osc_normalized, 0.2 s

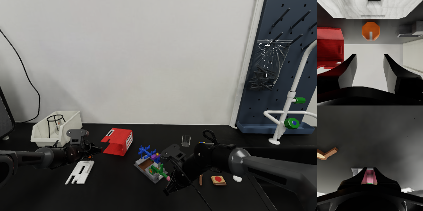R 387 -71 70, 35 34 -87, -70 71 0, 12. L 587 324 62, 90 5 -43, -5 100 0, 43. Camera -1 -16 531, 92 0 -39, 0 -100 0

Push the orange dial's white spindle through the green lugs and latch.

[0.031, 0.024, -0.005, 0.000, 0.000, 0.000, 1.00, 0.000, 0.000, 0.000, 0.000, 0.000, 0.000, -0.01]
